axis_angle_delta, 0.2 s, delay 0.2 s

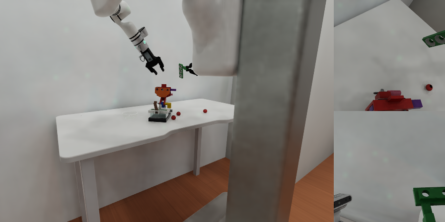R 344 -149 271, 65 76 -5, 29 -31 -91, 12. L 373 36 260, 3 -66 -75, -75 -51 42, 38. Camera -428 576 273, 78 -58 -24, -60 -80 0

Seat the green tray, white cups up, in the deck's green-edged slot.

right position: -0.7 1.9 3.0; rotation: 0.97 0.23 -0.07 17.5; gripper: 0.0
left position: 0.4 0.3 0.1; rotation: -0.47 -0.66 -0.59 16.9; gripper: 3.8
